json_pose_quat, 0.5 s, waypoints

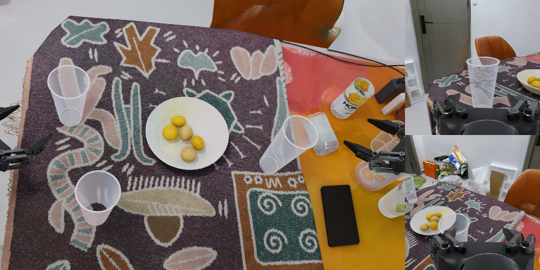R 489 -321 231, 71 50 -50, 57 -82 1, 88. L 572 301 103, 71 -67 -23, -69 -73 0, 89. Camera 153 212 865, 44 -28 -85, -12 -96 25
{"right": {"position": [0.489, -0.321, 0.231], "rotation": [0.149, -0.824, -0.262, -0.479], "gripper": 0.088}, "left": {"position": [0.572, 0.301, 0.103], "rotation": [0.229, 0.730, -0.289, 0.576], "gripper": 0.089}}

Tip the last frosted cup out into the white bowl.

{"done": true}
